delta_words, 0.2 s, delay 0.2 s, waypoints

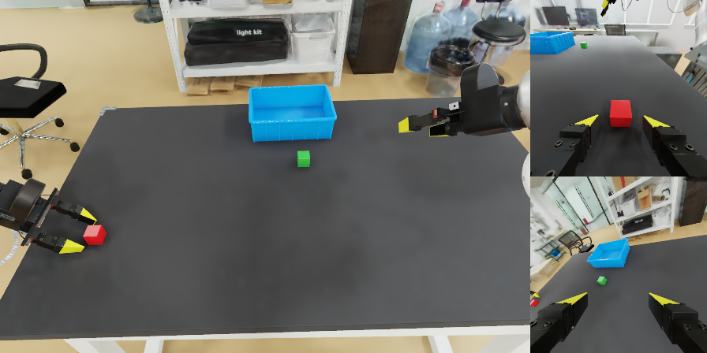R 297 420 537, -50 66 57, 87 38 32, 84. L -398 578 419, 76 64 -1, -2 1 -100, 61. Camera 602, -2 71 70, 100 3 0

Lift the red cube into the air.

L right 6 down 4 away 1 tipaway 0 close 1
